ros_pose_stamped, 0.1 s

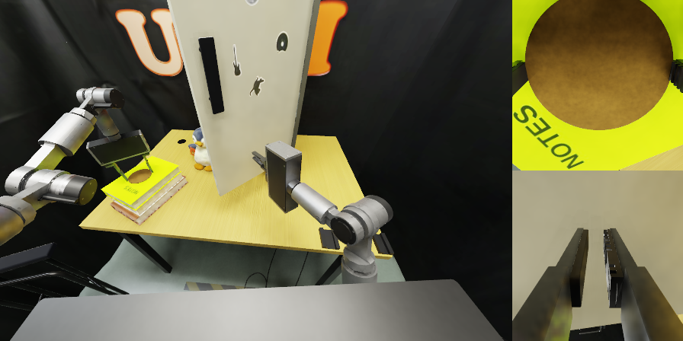R 544 -13 303, 87 46 -16, -14 -8 -99, 10. L 664 475 137, 0 0 -100, 51 -86 -1, 88. Base. Head -2 42. Camera 142 -3 612, 74 -2 -67, -4 -100 -1
right_pose: {position: {x: 0.5438, y: -0.0130, z: 0.3026}, orientation: {x: -0.652, y: 0.394, z: -0.336, w: 0.554}}
right_gripper: {position: 0.0100}
left_pose: {position: {x: 0.6641, y: 0.4751, z: 0.1374}, orientation: {x: -0.964, y: -0.267, z: 0.001, w: 0.003}}
left_gripper: {position: 0.0877}
base: {forward: 0.0000, left: 0.0000, turn_left: 0.000}
head: {pan: -0.033, tilt: 0.731}

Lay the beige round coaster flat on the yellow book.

right_gripper: {position: 0.0097}
left_pose: {position: {x: 0.6645, y: 0.4751, z: 0.1338}, orientation: {x: -0.964, y: -0.267, z: 0.000, w: 0.002}}
left_gripper: {position: 0.0920}
base: {forward: 0.0000, left: 0.0000, turn_left: 0.001}
